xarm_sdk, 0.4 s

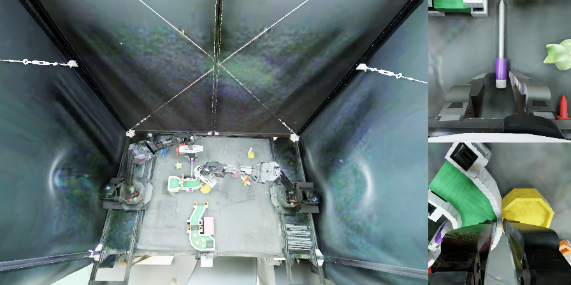R 63 61 42, -16 15 -98, -68 -74 0, 6. L 238 135 24, -28 -4 -96, -6 100 -2, 30. Camera -234 9 1226, 45 -1 -90, 2 -100 2
right.set_servo_cartesian([62.7, 60.8, 41.8, -179.8, 12.8, -42.6])
right.set_gripper_position(79)
left.set_servo_cartesian([237.7, 135.3, 23.6, -178.9, -16.6, -176.7])
left.set_gripper_position(391)

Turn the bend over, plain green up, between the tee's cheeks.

right.set_gripper_position(0)
left.set_servo_cartesian([232.1, 137.6, 14.5, -180.0, -17.6, -176.8])
left.set_gripper_position(399)
